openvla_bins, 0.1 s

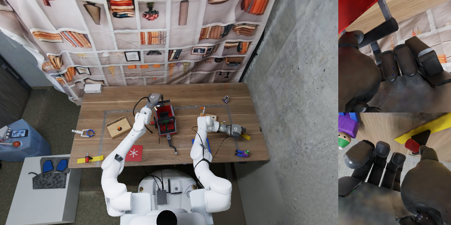R 520 140 1474, 47 34 81, -76 -30 57, 40, tips -52 -134 240, -50 -185 240, -11 -127 173, 11 -126 167, 23 -134 140. L -48 -79 1477, 21 22 95, -16 -95 26, 17, tips -68 151 218, -69 178 220, -32 148 128, -13 151 125, 2 166 111. Camera 1419, 0 -51 -86

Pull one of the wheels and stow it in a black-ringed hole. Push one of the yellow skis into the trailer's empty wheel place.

132 129 133 128 128 128 114 128 128 128 128 128 128 128 128 128 128 128 128 128 128 128 128 128 128 128 128 128 0 128 128 128 128 128 128 128 128 128 128 128 128 128 128 128
